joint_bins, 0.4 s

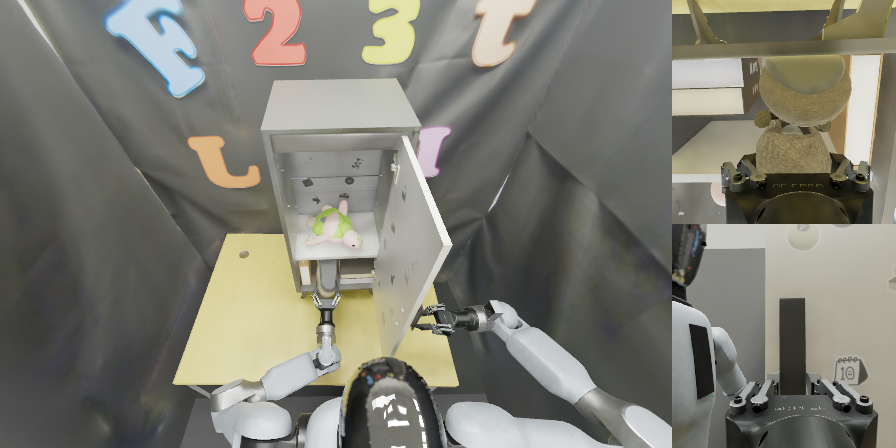R joints -23 -3 -29 114 94 18 -76, 278 -157 498, -7 98 17, 100 7 0, 30. L joints 49 -55 37 -100 161 17 67, 554 103 245, 98 1 20, -1 100 2, 78. Camera -40 72 1266, 67 -1 -74, -1 -100 0

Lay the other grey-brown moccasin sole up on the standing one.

128 128 128 128 128 128 128 0 128 128 128 128 128 128 128 249
